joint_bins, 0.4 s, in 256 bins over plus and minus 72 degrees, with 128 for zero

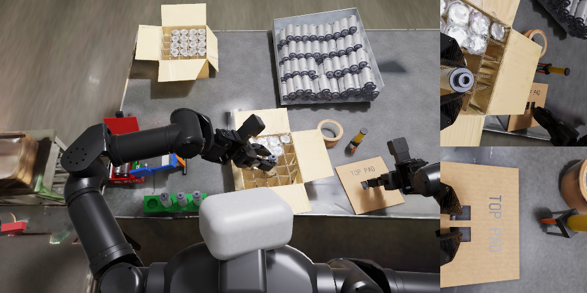R joints 58 -87 -48 -101 -77 55 11, 391 -515 47, 33 9 -94, 25 -97 0, 22. L joints 89 145 91 -111 104 42 10, 405 -123 203, 15 -73 -67, -93 -34 16, 32. Camera -38 29 1153, 46 2 -89, 1 -100 -1

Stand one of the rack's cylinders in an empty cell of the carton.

128 128 128 128 128 128 128 57 129 128 127 129 126 127 126 0
